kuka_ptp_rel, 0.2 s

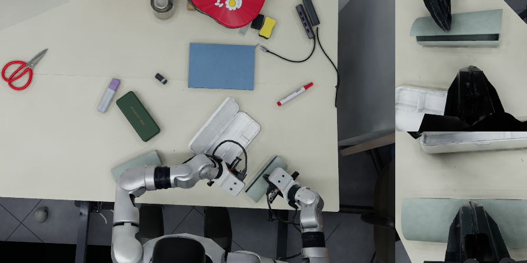R joints 11 -73 0 -8 41 15 53, 222 -228 50, 34 64 -69, 82 -56 -11, 0. L joints -77 18 -69 -1 -18 34 -48, 225 -139 82, -12 -64 -76, -80 51 -31, 0. Camera 223 -19 1372, 10 1 -100, 6 -100 0

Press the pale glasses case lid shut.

R: PTP_REL {A1 -0.11, A2 0.61, A3 0.69, A4 0.65, A5 -0.70, A6 -0.65, A7 0.06}
L: PTP_REL {A1 -0.11, A2 0.40, A3 0.29, A4 -0.13, A5 -0.20, A6 0.07, A7 -0.39}
